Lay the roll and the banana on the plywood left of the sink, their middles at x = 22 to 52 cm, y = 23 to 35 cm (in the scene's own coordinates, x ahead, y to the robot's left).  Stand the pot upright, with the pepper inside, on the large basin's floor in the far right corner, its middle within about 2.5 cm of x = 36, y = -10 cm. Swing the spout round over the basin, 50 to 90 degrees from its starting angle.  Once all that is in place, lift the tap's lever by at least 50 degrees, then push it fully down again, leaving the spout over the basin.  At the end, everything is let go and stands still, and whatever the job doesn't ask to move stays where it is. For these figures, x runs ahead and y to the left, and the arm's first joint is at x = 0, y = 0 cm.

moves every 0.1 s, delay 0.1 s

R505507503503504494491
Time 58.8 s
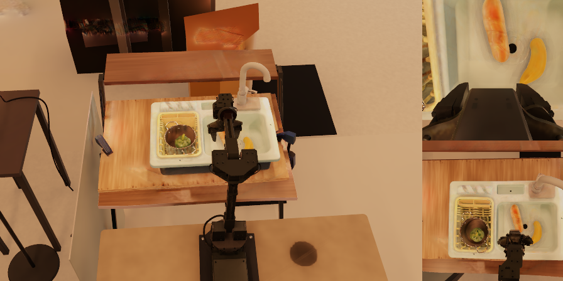C550 R509769481502600507401503490056

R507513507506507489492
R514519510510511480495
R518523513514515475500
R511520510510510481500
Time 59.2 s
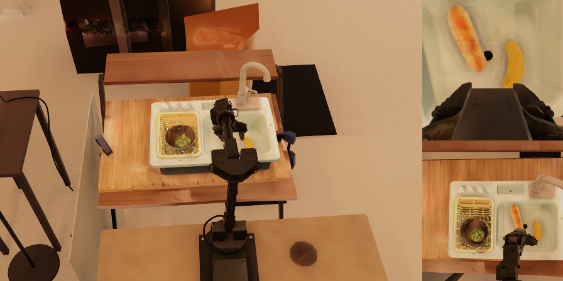C550 R517774484526595516404525509049

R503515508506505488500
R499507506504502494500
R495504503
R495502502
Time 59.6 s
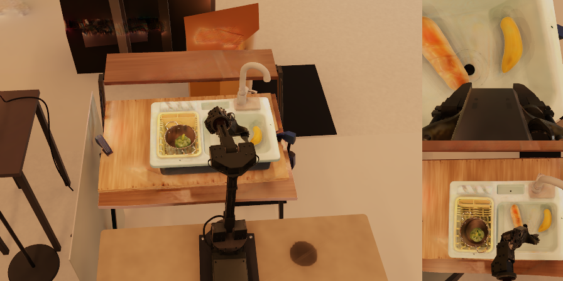C550 R520778486543588519410539519049

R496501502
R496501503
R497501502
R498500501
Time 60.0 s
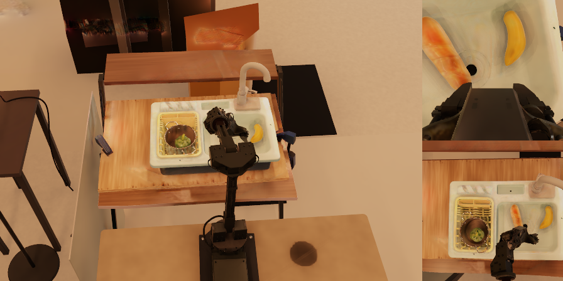C550 R519779486542588520410539519049

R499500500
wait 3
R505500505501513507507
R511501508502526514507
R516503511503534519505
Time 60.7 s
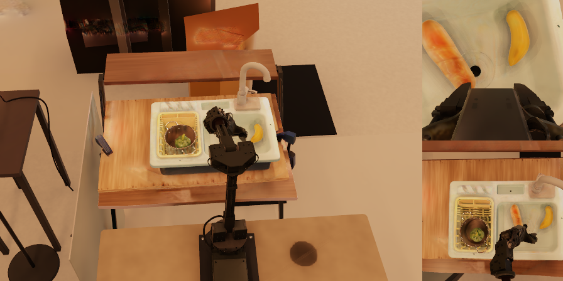C550 R519779487539590519410533527052

R521504512503538520500
R521505512502539521500
R520507512502539521500
R522513513501524513500
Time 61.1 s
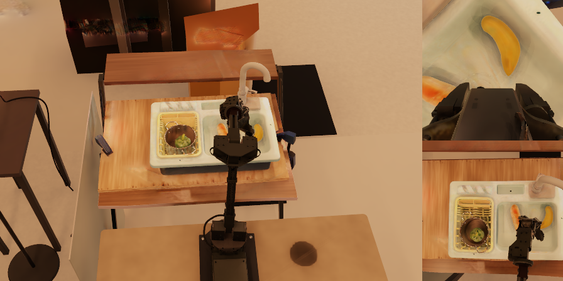C550 R524781493519598511429506570055

R523518514500510506500
R518520511500503503500
R513519508
R509515505
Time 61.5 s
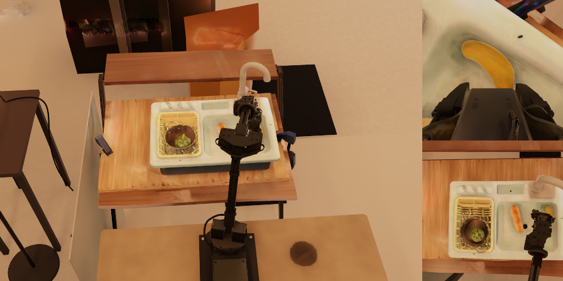C550 R531788497512599507441501581055

R506511505
R504506503
R502501502
hold
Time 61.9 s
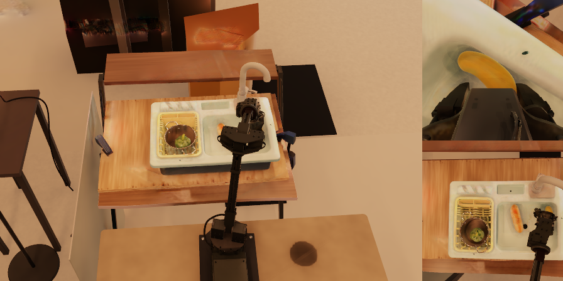C550 R532791498512599507442501581055

hold
R501500500500500501494
R501501500500500501494
R501500500500500501488
R501500500500500501488
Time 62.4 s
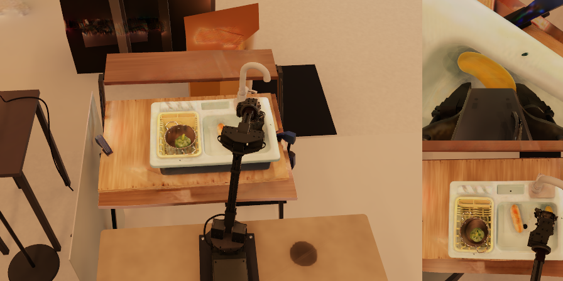C550 R533791498511599508442501581048

R500500500500500500488
R500500500500500500488
R499500500500500500488
R499500500500500500488
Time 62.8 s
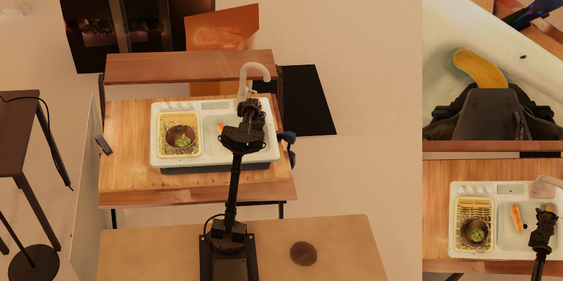C550 R533791498511599508442500581033

R500501500500500500488
R500500500500500500488
R500500500500500500488
R500500500500500500494
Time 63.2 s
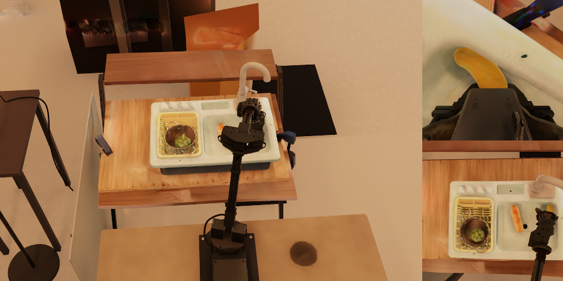C550 R533791498511599508442500581028

R500500500500500500494
R493488499500501500494
R486477499501501500504
R475464498501502499500
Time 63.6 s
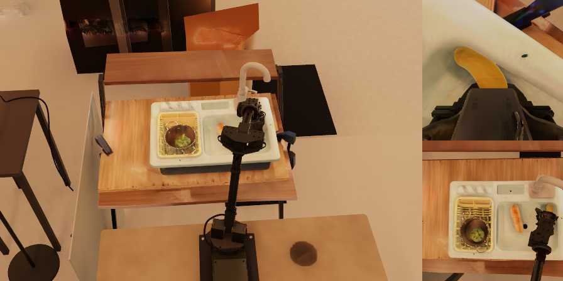C550 R532790498511599507442501581028

R468456496501505498500
R471461498502503498500
R478473499
R490486498
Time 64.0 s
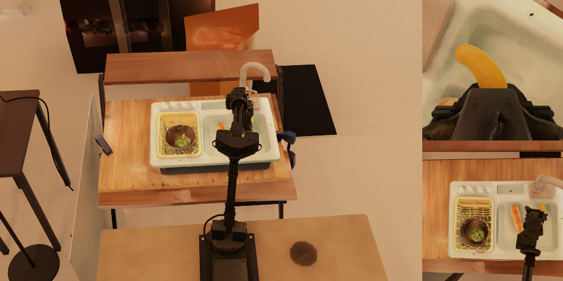C550 R523779498511599506446501584028

R497491499
R499494499
R500494498
R500495498
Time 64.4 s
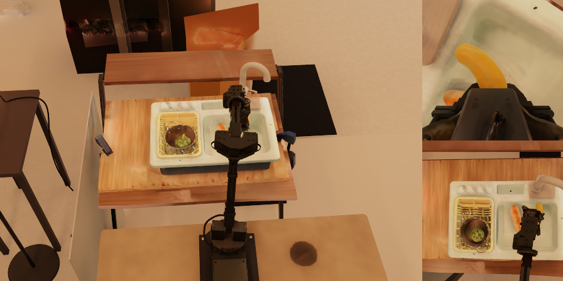C550 R521778498511599506446501584028

R500494498
R499496499
R500498500
hold
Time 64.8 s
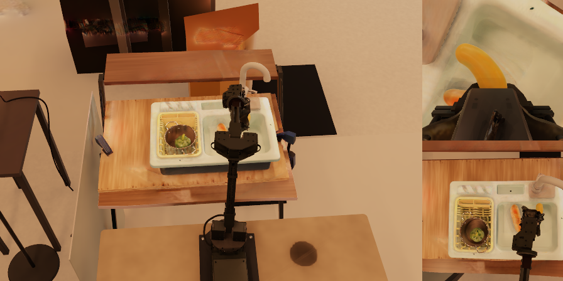C550 R521776497512599507446501584028

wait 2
R493496499
R486491498
R468482497
R453475496
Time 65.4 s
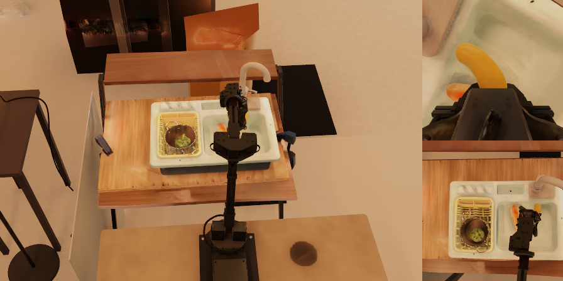C550 R517774497513599506448502585027

R439479495500497500500
R432487494499495500500
R428496493499494500500
R426501493499495500500
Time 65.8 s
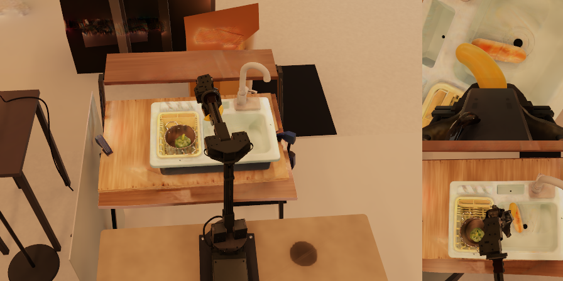C550 R496765495512599507448500585027

R426504491499495500500
R426507491498495499500
R427507491499496499500
R427507491499496499500
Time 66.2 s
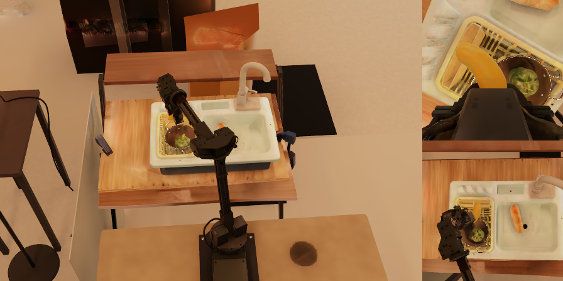C550 R469763493511599509446498584027

R433514490498495499500
R441522491498496499500
R455541493498497498500
R466556495498497498500
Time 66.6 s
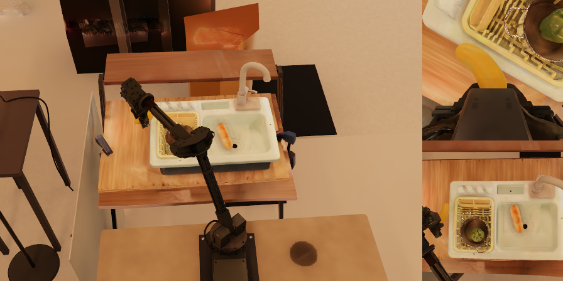C550 R445766490511599509444498583027

R475564496498497498500
R480566496498498498500
R487554496498499498500
R492542497
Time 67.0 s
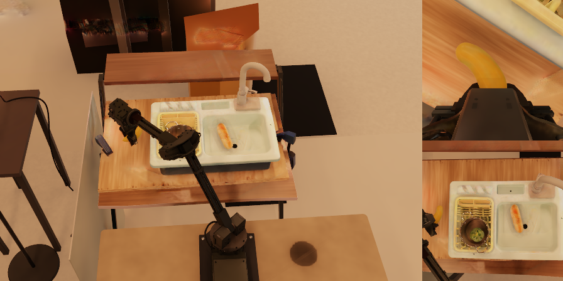C550 R435788489512599508442500581027

R496529499
R499523499
R500516499
R500510499
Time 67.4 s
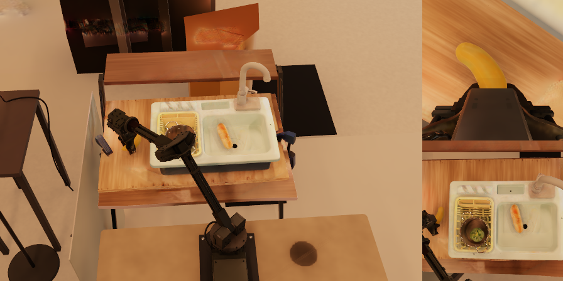C550 R434794489512599508442500581027

R500507500500499500522
R500507500500499500522
R500506499499499500515
R500505499
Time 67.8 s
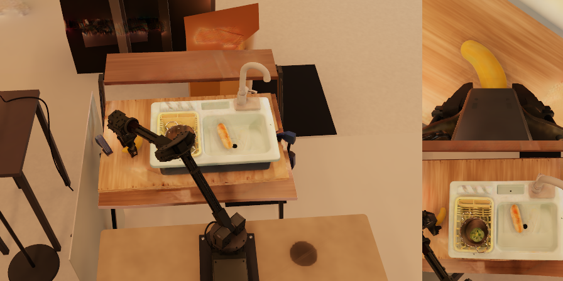C550 R434795489512599508442500581047

R500504500
R500502500
hold
hold
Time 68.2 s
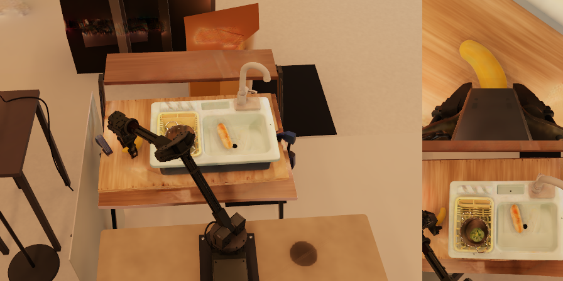C550 R434796489512599508442500581048

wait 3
R503485502501499500500
R505470505501498501500
R514450506500489499500
R523437507499482497500
R527427509500479498500
R531428509501479498500
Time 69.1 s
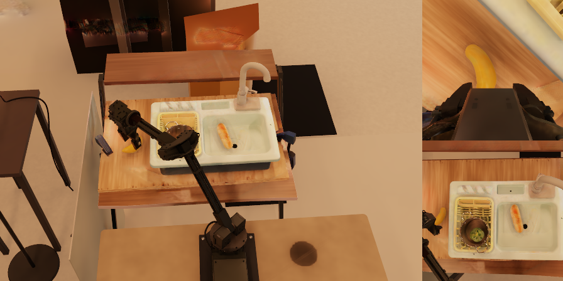C550 R438782489515599507426507567048

R541449510501480497500
R551466511501481497500
R566481513500481497500
R575489515499479496500
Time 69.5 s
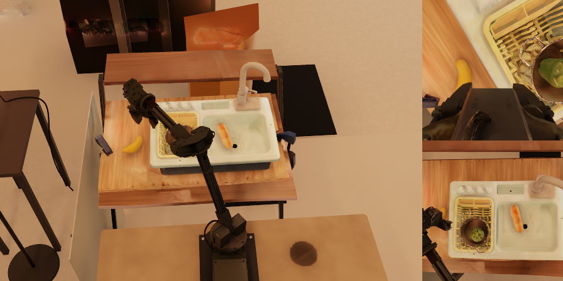C550 R454766492516598509408511539048

R580492516499479495500
R581492516500479495500
R577500514500479496500
R575507513500480496500
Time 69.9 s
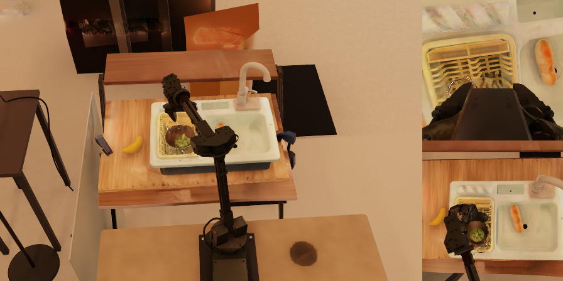C550 R481766498518598512402518502048

R562525510498483495500
R550539508497485495500
R533532504497489496500
R522520502498493498500
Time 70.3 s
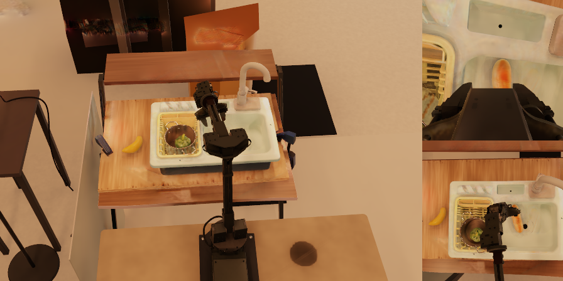C550 R502775502518597515405522476048

R511508501499496499500
R506503500
R503500500
R503500500
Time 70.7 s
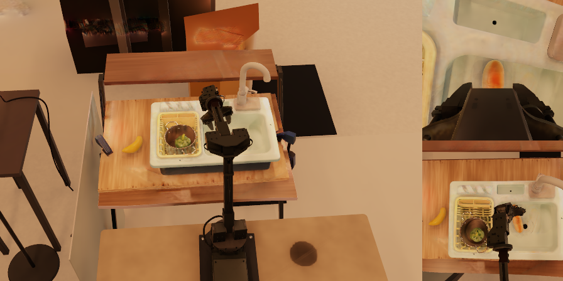C550 R505778502518597516407522472048

R503500500
R502500500
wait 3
R504506494496500505500
R507514488491501510500
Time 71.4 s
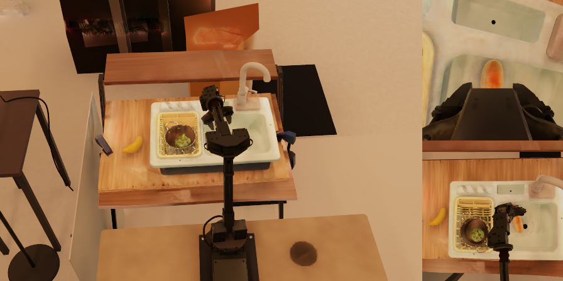C550 R506779502518597515407522470048

R509522487488503514500
R510527490487503515500
R507524495492502509500
R505519499497502503500
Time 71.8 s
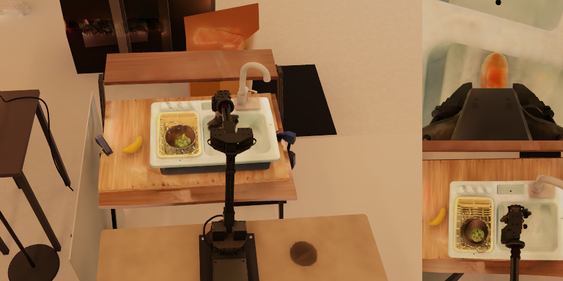C550 R509787499502600503405502469048

R499509500
R498503500
R498500500
R498500500
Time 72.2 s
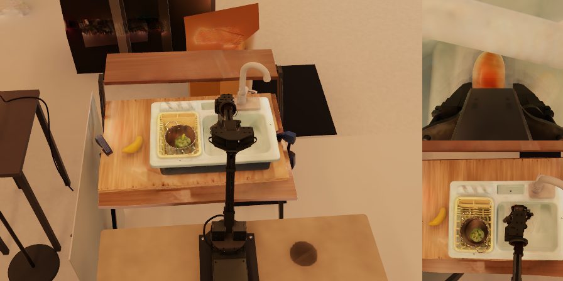C550 R510790498501600499405501469048

R497500500
R498500500
hold
hold
hold
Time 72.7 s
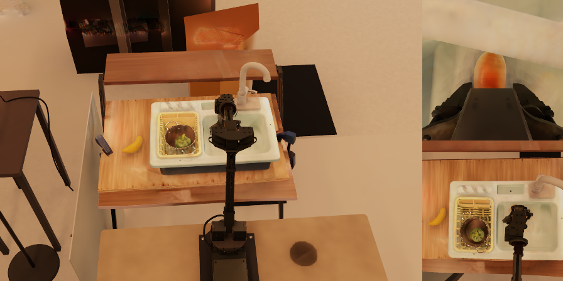C550 R509790498500600499405500470048

R499499500500500500460
R499499500500500500460
R499499501501500500464
R500500500500500500470
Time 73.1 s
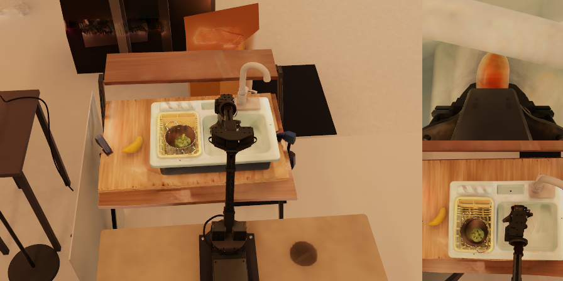C550 R509790498500600499405500470030

R499500500500500500470
R500499500500500500471
R496489500501500500490
R493478501502500500490
R485468497502497500490
R478462492501494500490
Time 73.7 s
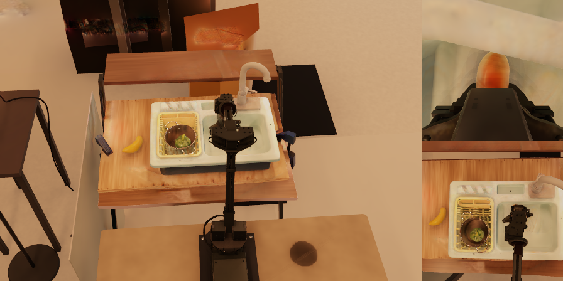C550 R509789498500600499405500469030

R475460491502492500490
R476463491502492500490
R483473493501494499490
R488480496502496499490
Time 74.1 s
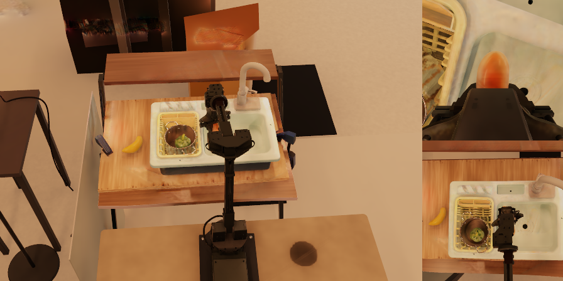C550 R500777495500600499408499460030

R495490497
R498494498
R500495499
R500496498
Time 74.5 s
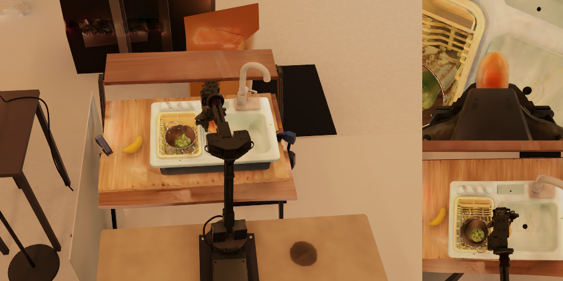C550 R498774495500600500409500458030

R501496499
R501496499
R501497499
R500498499
hold
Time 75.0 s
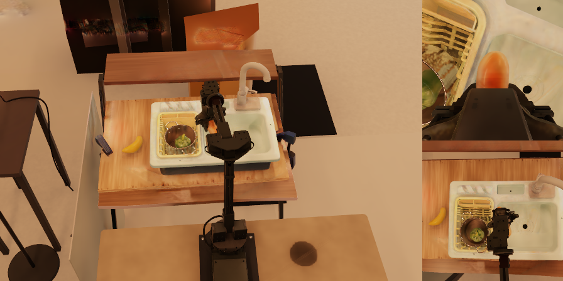C550 R498773494500600500409500458030

hold
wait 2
R496492498500499500490
R491486496499497500490
R475476490501493500490
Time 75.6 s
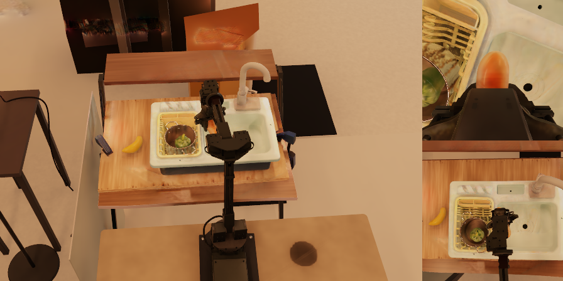C550 R497771494500600499410500457030

R462470485501490500490
R446477479501486500490
R436489476501485500490
R430502472499484499490
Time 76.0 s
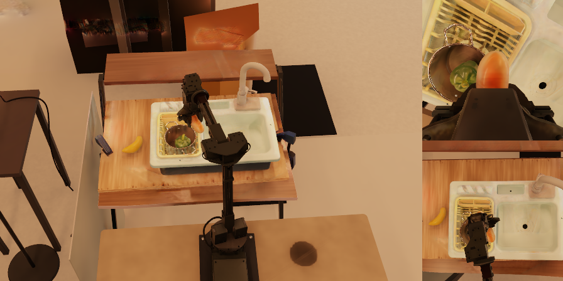C550 R482762488500600500415500447030

R429507472498483499490
R429508472498483499490
R430507471498483499490
R438514475499485499490
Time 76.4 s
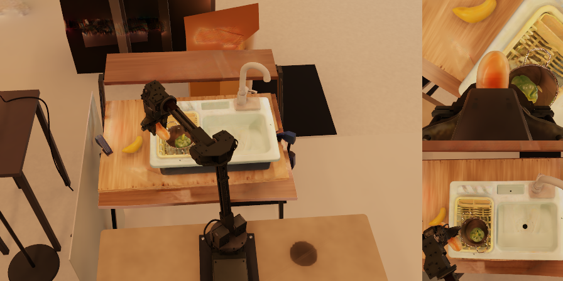C550 R456760478499600502427501432030

R446519479500487500490
R463539485499487499490
R477556489498486498490
R488566493498486497490
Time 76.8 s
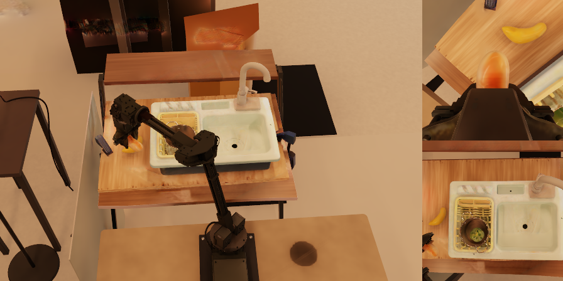C550 R437770471498600502441501419030

R493570494498486497490
R496557496498489498490
R498544496498492498490
R499530498499495499490
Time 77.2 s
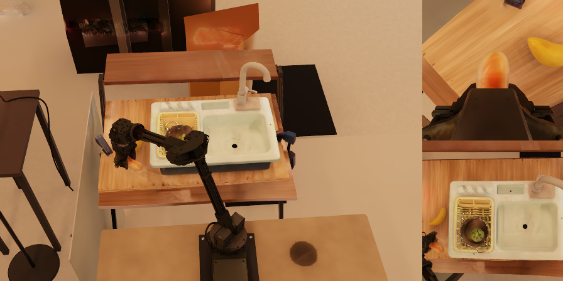C550 R435789470500600501451501413030

R499522498499497499490
R500515499
R501510499
R501507499500498500522
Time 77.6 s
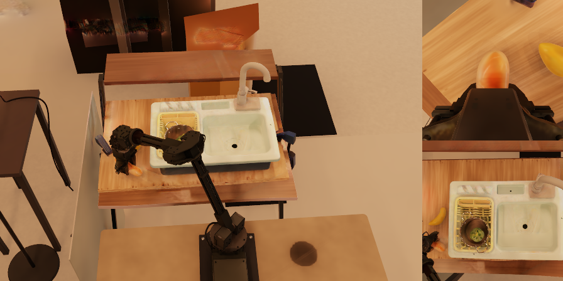C550 R435795470501600500453500412030

R500506500500498500522
R500505500500498500519
R500505500
R500504500
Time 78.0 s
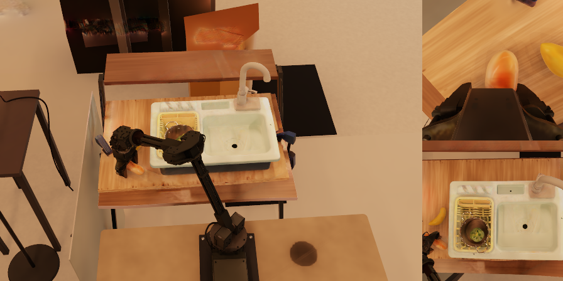C550 R435795470500600500454501411050

R501503499
hold
hold
hold
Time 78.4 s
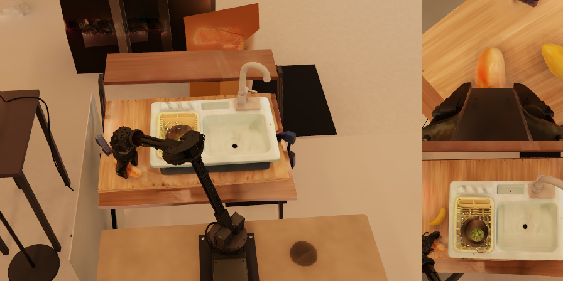C550 R435796470500600500454500411050

hold
hold
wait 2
R501487502
R502474504501501501500
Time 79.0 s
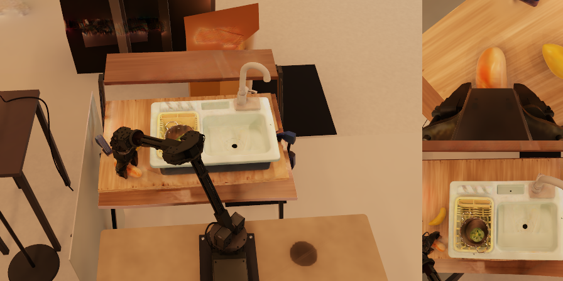C550 R435796470500600500454500411050

R509457507502512502500
R517445508501523502500
R521434509502528503500
R524431509502529502500
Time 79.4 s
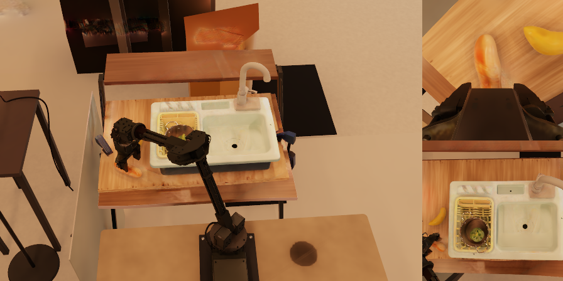C550 R438784470502600499441500419050

R524440508502525502469
R522451507502520502469
R523471507501516502481
R524487507501513502500
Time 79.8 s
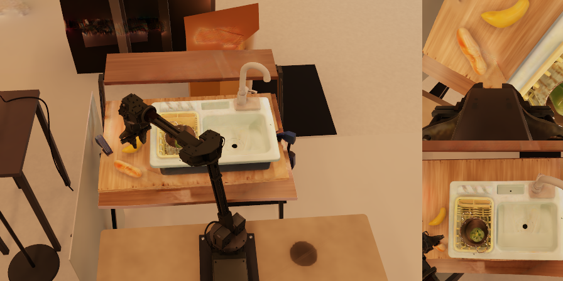C550 R446765472501600500420501440022

R532498509501516501500
R539503510500519501500
R534501509501516501500
R525499507501513501500
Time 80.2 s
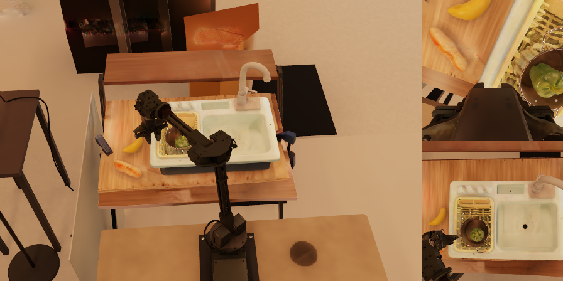C550 R458765475502600499410501455020

R512497504501507501500
R505496502501504501500
R502495501501503501500
R502495500501503501500
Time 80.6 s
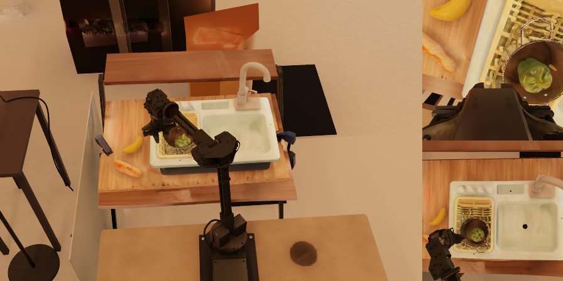C550 R462766476502600499408501461020

R502496501501503501500
R501495501
R502496501
R501498500
hold
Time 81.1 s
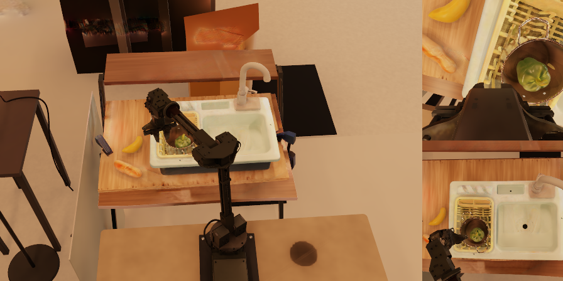C550 R462765476501600500407501463020

hold
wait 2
R503510505499501500500
R506520511498503499500
R508527512498505499500
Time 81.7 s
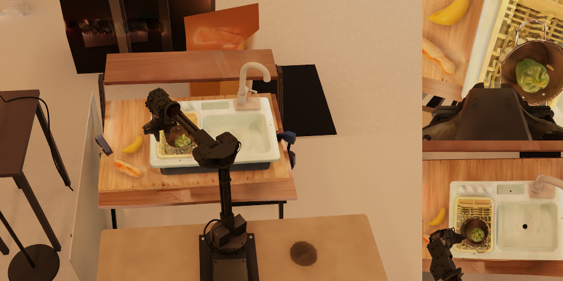C550 R463765477500600501406501465020

R507528509498505499500
R504526504497503498500
R501520501
R500513499
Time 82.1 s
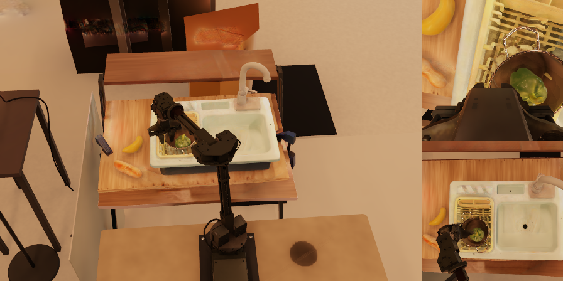C550 R465773481500600501405501470020

R501508499
R500505500
R500504499
R500504499
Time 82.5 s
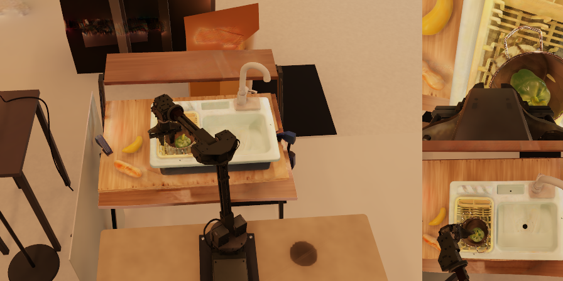C550 R465774480501600501405501470020

R499504500
R500503500
R500502500
hold
hold
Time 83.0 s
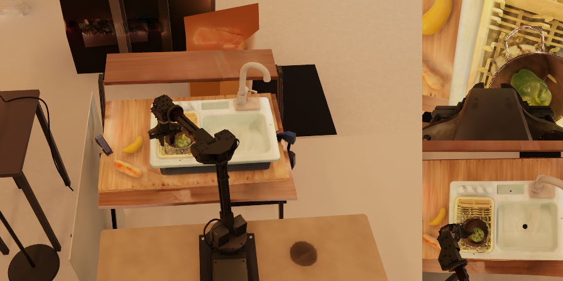C550 R465775480501600500405501470020

R500500500500500500479
R500501500500500500479
R500501500500500500491
R500500500500500500494
